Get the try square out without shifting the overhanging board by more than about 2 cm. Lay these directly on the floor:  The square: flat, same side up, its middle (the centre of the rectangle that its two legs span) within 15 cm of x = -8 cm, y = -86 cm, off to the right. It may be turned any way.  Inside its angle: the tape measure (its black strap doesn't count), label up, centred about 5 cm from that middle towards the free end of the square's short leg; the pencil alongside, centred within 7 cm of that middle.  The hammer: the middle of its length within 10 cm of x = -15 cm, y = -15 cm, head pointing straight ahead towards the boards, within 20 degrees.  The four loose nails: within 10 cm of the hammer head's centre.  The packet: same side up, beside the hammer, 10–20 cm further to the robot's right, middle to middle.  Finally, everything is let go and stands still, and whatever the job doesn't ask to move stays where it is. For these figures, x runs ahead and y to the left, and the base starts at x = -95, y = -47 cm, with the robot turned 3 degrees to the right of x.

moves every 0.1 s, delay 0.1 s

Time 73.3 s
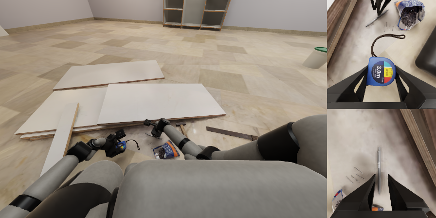C547 R486680355467593514536499593031e544599280 L441659319542587527554500416060e419581223

R496514498
R497507499
R497501499
R497499500
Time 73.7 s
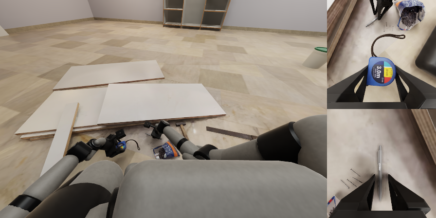C547 R485684354467593514536499593032e541598281 L441659319542587527554500416060e419581223

R497499500
R498500499
R497500499
R498500499
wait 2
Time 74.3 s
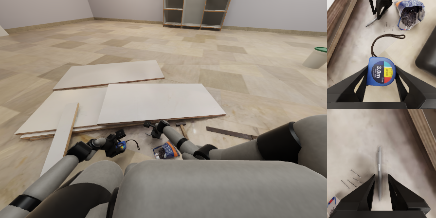C547 R485684354466593514536499593032e541598281 L441659319542587527554500416060e419581223

hold
R499502499500500500475
R500504499500500500475
R500504500500500500487
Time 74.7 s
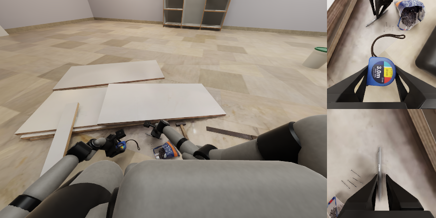C547 R485684355466593514536499593014e541598281 L441659319542587527554500416060e419581223

R500504500
R502503499
R503503499
R505491500
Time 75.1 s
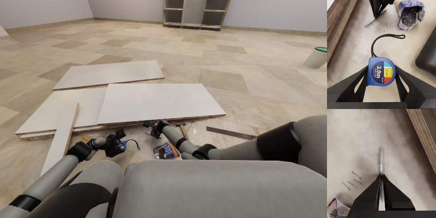C547 R484683355466593514536499593007e541598281 L441659319542587527554500416060e419581223

R507479499
R519474499
R531477497
R553492496498499499500
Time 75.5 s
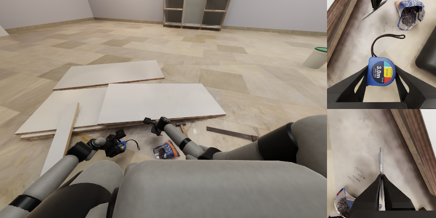C547 R487674356465592516535497593007e548600278 L441659319542587527554500416060e419581223

R563502495498498498500
R566504496499497498500
R565501499
R562500499499497500500
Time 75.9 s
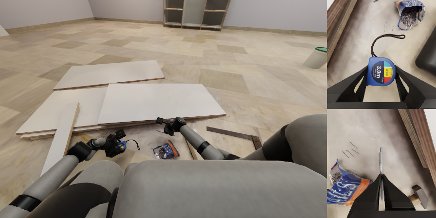C547 R510672355466593514534498594007e565603273 L441659319542587527554500416060e419581223

R562501497498497500500e544492491
R562501496498497499500e543490491
R563501496499497499500
R561497501500497499500
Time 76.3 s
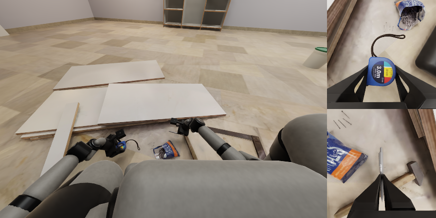C547 R534672354466593512530499595007e581600269 L441659319542587527554500416060e419581223

R557498498499497500500
R543502494498497500500
R531502494
R515502495
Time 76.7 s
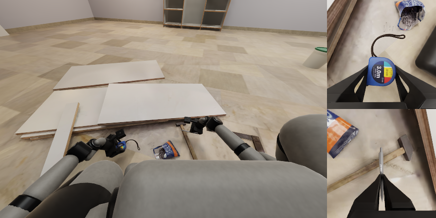C547 R555670355467593512528497596007e591596266 L441659319542587527554500416060e419581223

R503502495
R499502496
R499501497
R499501497
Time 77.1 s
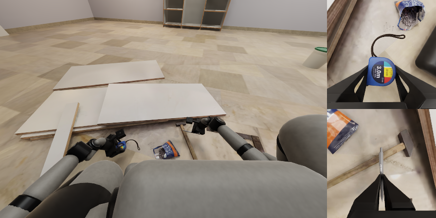C547 R557670354467594512527497596007e593596265 L441659319542587527554500416060e419581223

R499501497
hold
hold
hold
